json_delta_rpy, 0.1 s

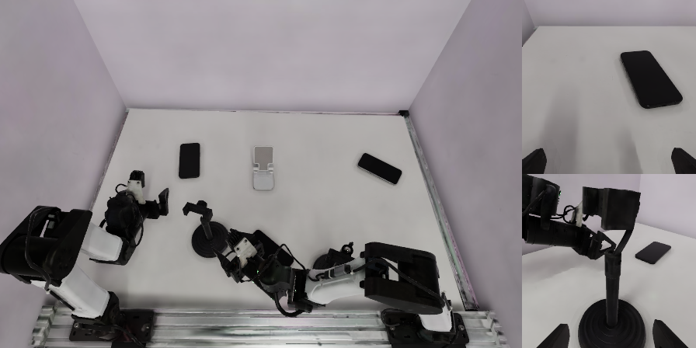R 183 118 128, 66 74 -14, 75 -66 1, 63. L 371 366 66, 93 -9 -37, -8 -100 2, 94. Camera -103 34 888, 55 -1 -84, 0 -100 1

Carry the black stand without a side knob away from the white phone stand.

{"right": {"position": {"x": 3.5, "y": 4.0, "z": -5.3}, "grip": 0.66}}
